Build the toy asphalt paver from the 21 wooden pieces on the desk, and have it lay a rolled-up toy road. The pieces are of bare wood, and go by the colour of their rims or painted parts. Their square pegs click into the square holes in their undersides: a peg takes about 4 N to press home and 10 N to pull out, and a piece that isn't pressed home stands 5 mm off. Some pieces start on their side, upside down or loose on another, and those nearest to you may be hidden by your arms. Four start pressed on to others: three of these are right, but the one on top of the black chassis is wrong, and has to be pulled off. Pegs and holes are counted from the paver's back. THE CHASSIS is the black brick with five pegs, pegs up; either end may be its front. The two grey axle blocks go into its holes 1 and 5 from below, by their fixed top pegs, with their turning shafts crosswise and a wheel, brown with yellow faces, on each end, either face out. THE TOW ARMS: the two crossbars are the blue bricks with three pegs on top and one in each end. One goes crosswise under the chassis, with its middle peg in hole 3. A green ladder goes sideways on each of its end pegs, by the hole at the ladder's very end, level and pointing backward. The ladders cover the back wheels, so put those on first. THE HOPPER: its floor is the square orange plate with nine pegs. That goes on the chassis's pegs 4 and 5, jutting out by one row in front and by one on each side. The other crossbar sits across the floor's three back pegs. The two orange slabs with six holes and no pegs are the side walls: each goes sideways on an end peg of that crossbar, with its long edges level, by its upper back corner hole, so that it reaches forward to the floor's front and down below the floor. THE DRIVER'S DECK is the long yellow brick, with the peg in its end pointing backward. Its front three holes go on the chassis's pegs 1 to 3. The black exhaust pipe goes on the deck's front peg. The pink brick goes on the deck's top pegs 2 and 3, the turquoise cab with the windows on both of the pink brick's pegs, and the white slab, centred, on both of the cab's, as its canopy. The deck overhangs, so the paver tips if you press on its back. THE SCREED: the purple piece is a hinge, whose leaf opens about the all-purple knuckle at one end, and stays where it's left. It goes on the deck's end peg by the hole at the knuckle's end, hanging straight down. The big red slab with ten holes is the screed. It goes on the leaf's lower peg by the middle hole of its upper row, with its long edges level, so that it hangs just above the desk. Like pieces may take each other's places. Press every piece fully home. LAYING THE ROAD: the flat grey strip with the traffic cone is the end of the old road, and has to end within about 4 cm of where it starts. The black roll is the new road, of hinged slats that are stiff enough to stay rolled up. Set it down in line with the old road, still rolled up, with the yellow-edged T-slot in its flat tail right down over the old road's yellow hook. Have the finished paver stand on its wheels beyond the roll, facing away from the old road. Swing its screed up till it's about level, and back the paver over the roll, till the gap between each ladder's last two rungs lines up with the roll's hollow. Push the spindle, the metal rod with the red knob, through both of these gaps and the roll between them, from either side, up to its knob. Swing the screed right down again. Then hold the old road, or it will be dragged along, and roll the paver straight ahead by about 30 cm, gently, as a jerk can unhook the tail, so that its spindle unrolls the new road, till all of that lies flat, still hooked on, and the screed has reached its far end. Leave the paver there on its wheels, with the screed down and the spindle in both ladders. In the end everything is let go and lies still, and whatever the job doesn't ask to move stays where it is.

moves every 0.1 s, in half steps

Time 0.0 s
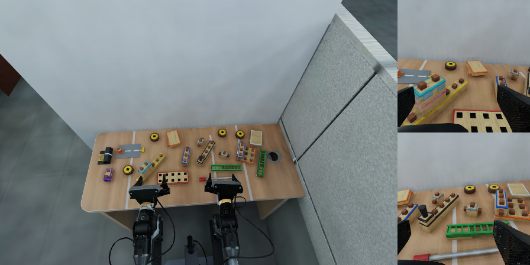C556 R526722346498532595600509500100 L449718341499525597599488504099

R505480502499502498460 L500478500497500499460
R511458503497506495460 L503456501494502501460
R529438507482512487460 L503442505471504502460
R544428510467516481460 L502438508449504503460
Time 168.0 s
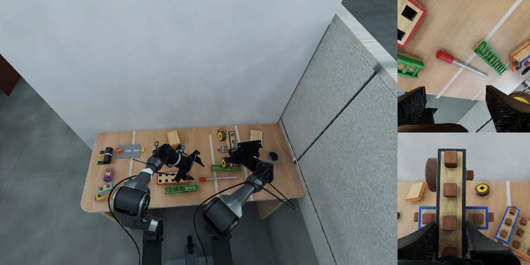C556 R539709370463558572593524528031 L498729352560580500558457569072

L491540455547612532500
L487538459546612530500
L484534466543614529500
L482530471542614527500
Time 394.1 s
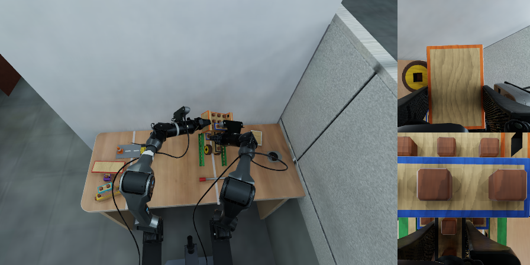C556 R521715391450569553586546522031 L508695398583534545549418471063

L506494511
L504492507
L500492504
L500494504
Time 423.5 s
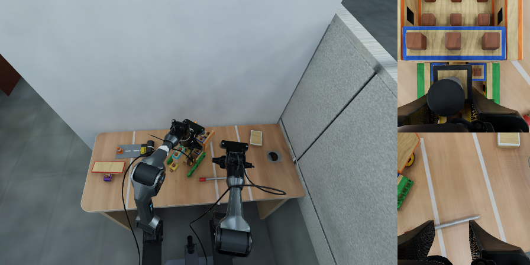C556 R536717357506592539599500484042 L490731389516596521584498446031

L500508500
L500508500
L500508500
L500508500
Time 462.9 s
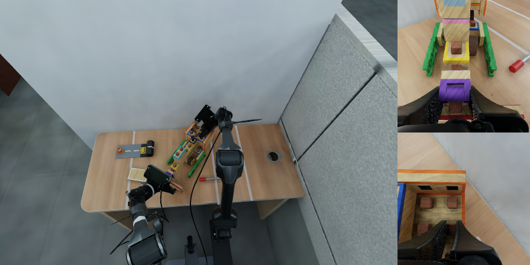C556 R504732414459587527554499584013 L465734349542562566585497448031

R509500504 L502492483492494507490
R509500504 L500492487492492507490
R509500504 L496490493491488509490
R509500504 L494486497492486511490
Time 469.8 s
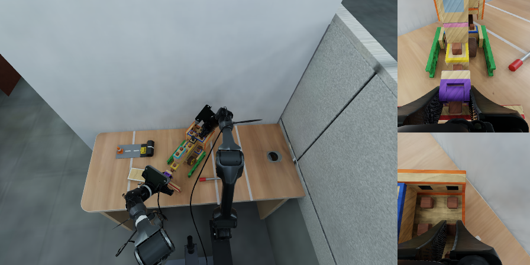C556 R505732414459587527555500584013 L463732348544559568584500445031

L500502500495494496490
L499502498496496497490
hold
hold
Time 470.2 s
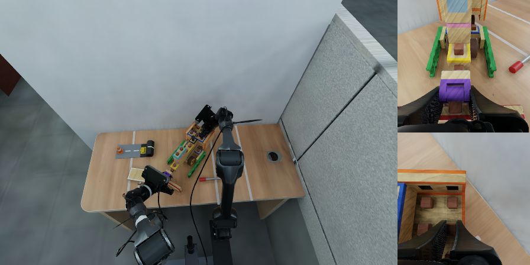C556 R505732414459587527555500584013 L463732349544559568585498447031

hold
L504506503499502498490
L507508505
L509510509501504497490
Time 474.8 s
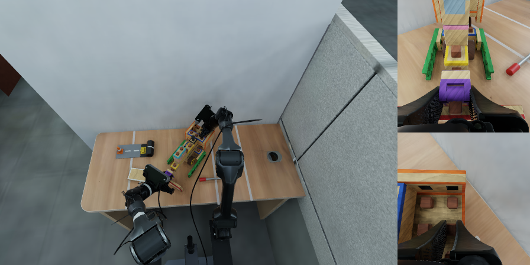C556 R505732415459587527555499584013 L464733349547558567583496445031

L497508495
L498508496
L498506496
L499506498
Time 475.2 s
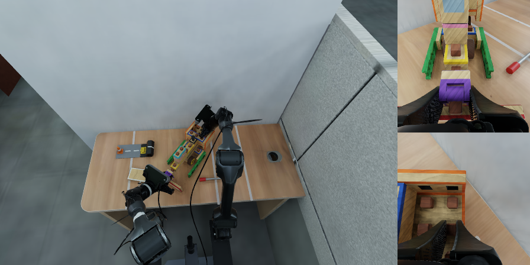C556 R505732415459587527555499584013 L464733349547558566583496444031

L499506498
L499504498
hold
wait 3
L502502499503498501490
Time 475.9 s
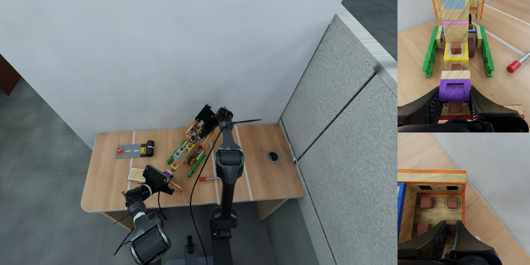C556 R505732415459587527554499584013 L464734349546559566583496445031

L505502504
L507500510
L508496514
L506496515
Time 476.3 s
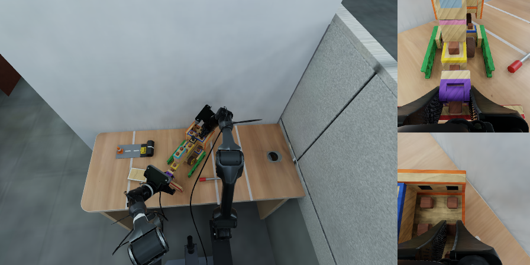C556 R505732415459587527555499584013 L465734349545559567584499445031

L506496515
L504494511
L503494510
L504492507
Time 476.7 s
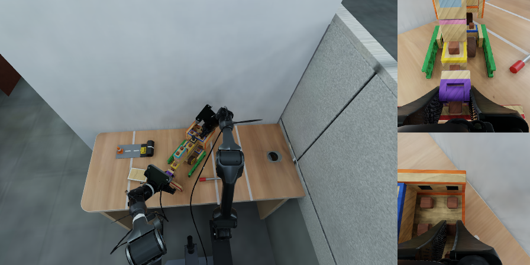C556 R506732415459587528555499583013 L465734350544559567584500445031

L504492507
L504492507
L504492507
L504492507
L503494505
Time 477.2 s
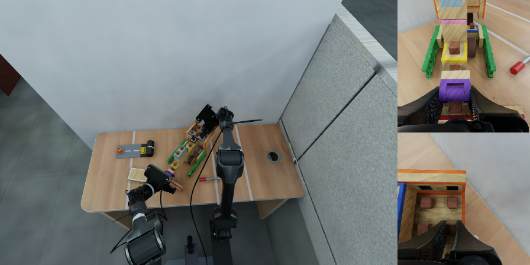C556 R506732415459587528555499583013 L465734350544559567584499446031

L503494505
R496500497 L502494504
R496500497 L502494504
R496500497 L502494504
R496500497 L501494502
R496500497 L501494502
R496500497 L501496502
R495500496 L501496502
R495500496 L498496496
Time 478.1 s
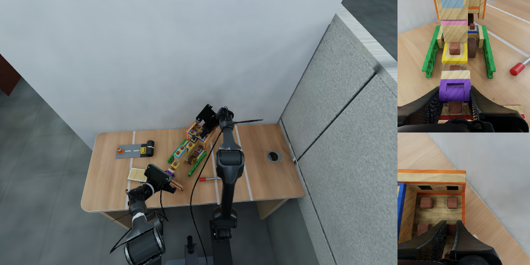C556 R506731415460587528556499583013 L465734351545559567584498446031

R495500496 L495496491
R496500497 L494498489
L494500489
L492500489500504500490
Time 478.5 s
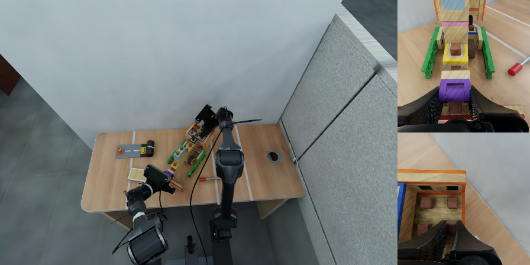C556 R505732415459587528555499584013 L464733350546558567584496446031

L493502490
L495506491
L498510492
L498512492
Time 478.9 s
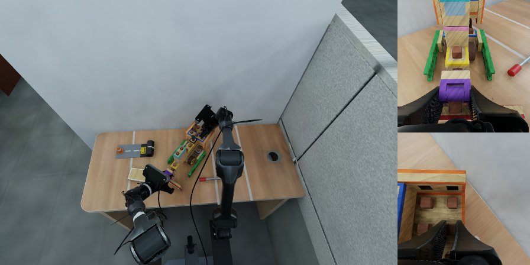C556 R505732415459587528555499584013 L464732350547557568583497445031

L498512492
L498512492
L500510491
L501510493
L499510494
L500508496
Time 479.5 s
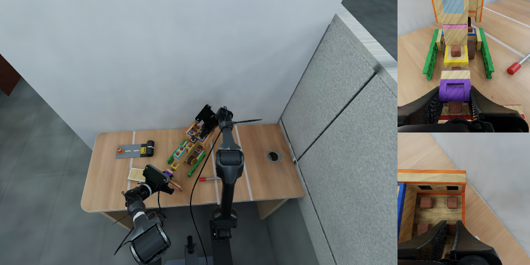C556 R505732415459587528555499584013 L464733350547557567583498444031

L500508496
L501506497
L499504498
hold
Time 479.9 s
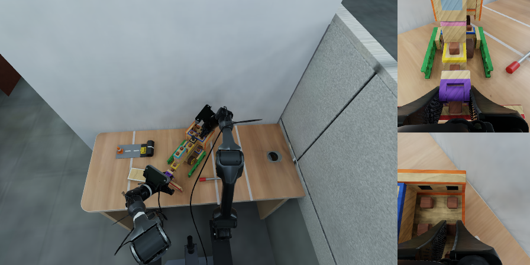C556 R505732415459587528555499584013 L464733349547558566583497444031

hold
hold
L500500500498498501490
L500500500499496503490
hold
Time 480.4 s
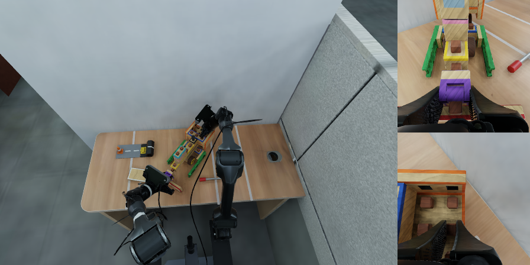C556 R505732415459587527555499584013 L464734349546559567584497445031

hold
L506498506
L510498510
L508498511
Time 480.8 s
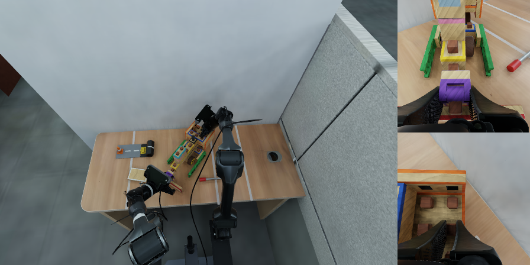C556 R505732415459587527555499584013 L465734349546560566583498445031

L505496513
L503496514
L502494512
L501492511
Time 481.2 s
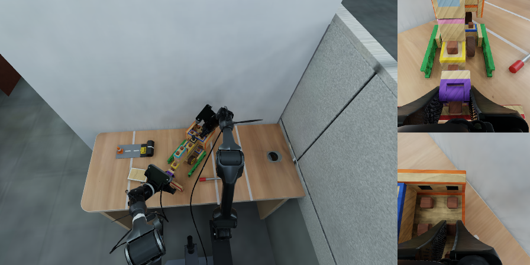C556 R506732415459587528555499583013 L465734350544560567584499445031

L502492508
L502492508
L502492508
L502492508
L502492508
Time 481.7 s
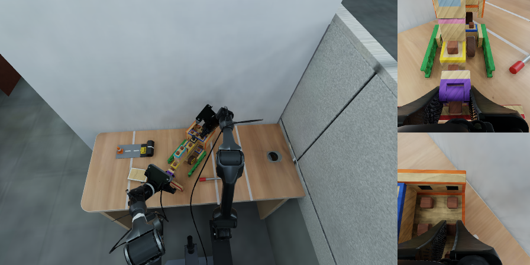C556 R506732415459587528556499583013 L465734350544560567584499446031

R496500497 L501492506
R496500497 L500494504
R496500497 L500494504
R496500497 L500494504
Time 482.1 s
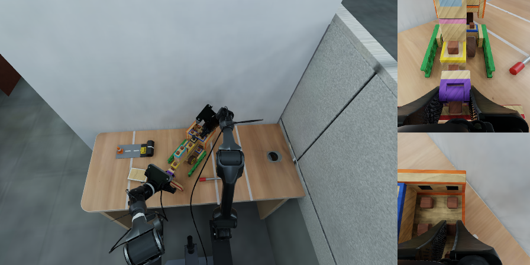C556 R506732415459587528556499583013 L465735351544560567584498446031

R496500497 L494494494
R496500497 L489494483
R496500497 L489490472496498502490
L492492464492496507490
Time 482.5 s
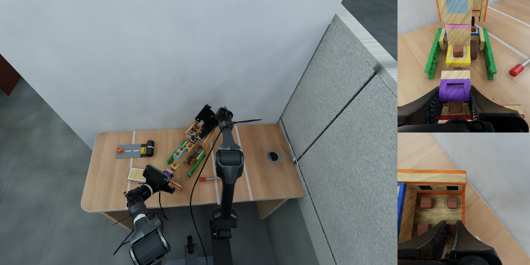C556 R505732415459587527555499584013 L464733350544558568585497447031

L494496460488492507490
R506500503 L494504464486492508490
R506500503 L497510477486490508490
R508500502 L498510488487488509490
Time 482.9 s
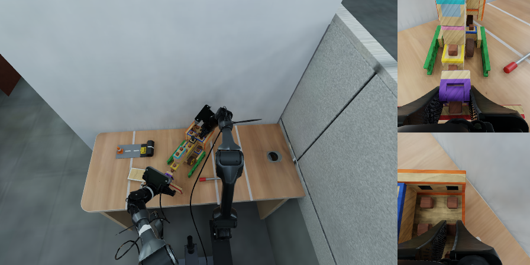C556 R504732414459587527554499584013 L465730345541562567587496450031

R505500502 L497514499490490510490
L490514507494490510490
L485514515498492508490
L486516517499494507490
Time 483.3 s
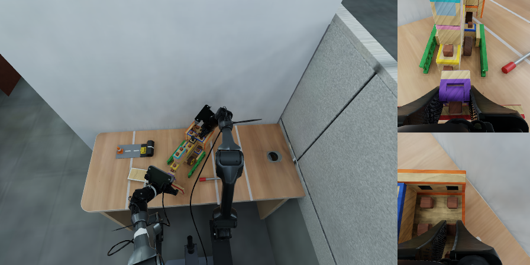C556 R504732414459587527554499584013 L466731346539565565588495452031

L486514512499496507490
L486512508499496507490
L486510503499496507490
L487510500499496507490
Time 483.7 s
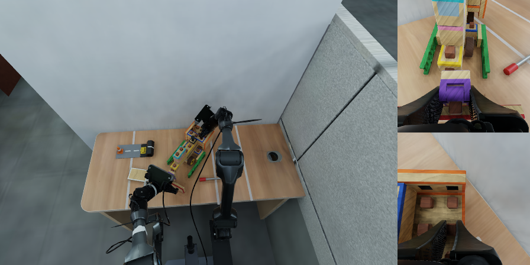C556 R504732414459587527554500584013 L466731347539565565588495452031

L487510500499496507490
L487510500499496507490
L488510500499498507490
L492508498
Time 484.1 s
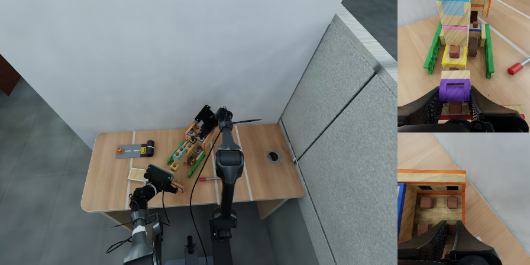C556 R504732414459587527554500584013 L465731348537565566589497454031

L496508497
L498506496
L499504498
L501504497
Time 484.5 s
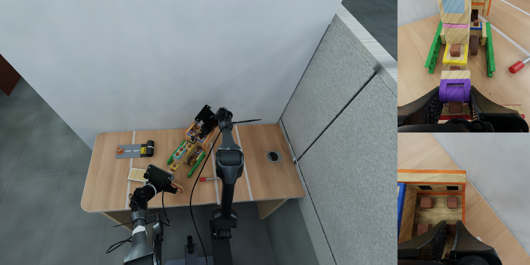C556 R504732414459587527554500584013 L465732348536566566589498453031

L501504497
hold
hold
hold
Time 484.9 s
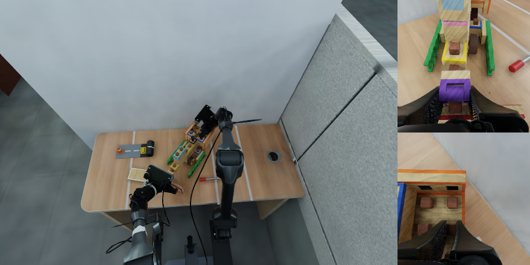C556 R504732414459587527554500584013 L465732347536566566589498453031

hold
L503502505500498500490
L504504511
L505504513
L505500513
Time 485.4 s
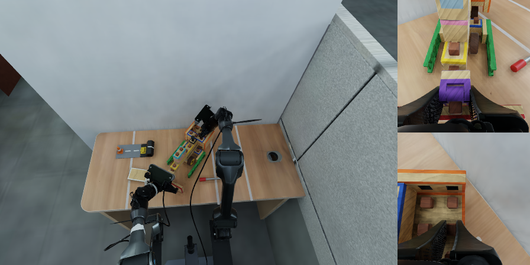C556 R505732414459587527554500584013 L465733348535567565588499453031

L506498511
L505496509
L502496508500496496490
L499498507
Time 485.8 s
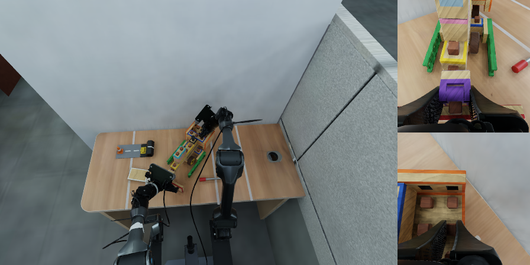C556 R505732414459587527555500584013 L465734349535567565589499454031

L499498507
L498498508
L498500508
L495502507
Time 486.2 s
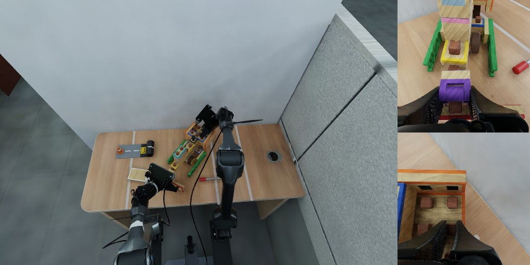C556 R506731415459587528556499583013 L465734350535567566589498454031

L497502506
R496500497 L496504505
R496500500 L497506504
R496502500 L497506504
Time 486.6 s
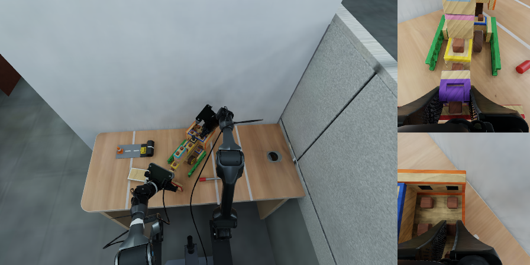C556 R506731415459587528556499583013 L464735351535567565589498454031

L498500505506504494490
L501496506511510492490
L506492506515514490490
L509490504517518489490
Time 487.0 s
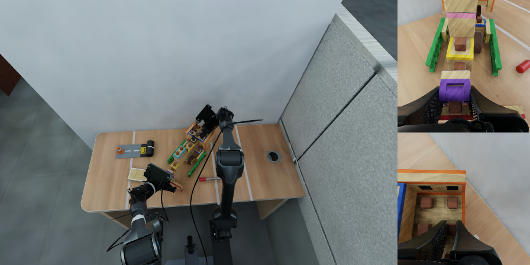C556 R506731415459587528556499583013 L463736351540563567587498450031

L509492504513512491490
L508492502508508493490
L508494502504504495490
L507494501
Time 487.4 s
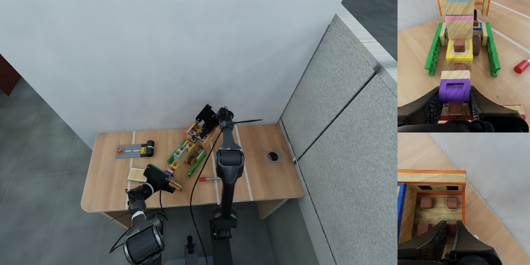C556 R506731415459587528556499583013 L463735351543560567585499447031

L507494501
L507494501
L509494500
L507494501
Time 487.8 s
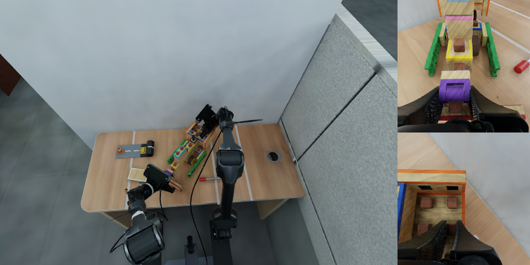C556 R506731415459587528556499583013 L463735351543560567585499447031

L507494501
L507494501
L501494493
L494496485
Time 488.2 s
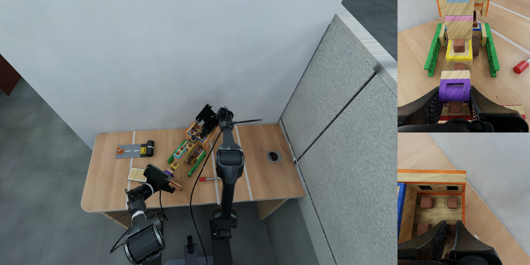C556 R505731415459587528555499583013 L463735351544559568585498447031

L488490477
L482488476
R508498502 L481488474498502501490
R508498502 L482490480
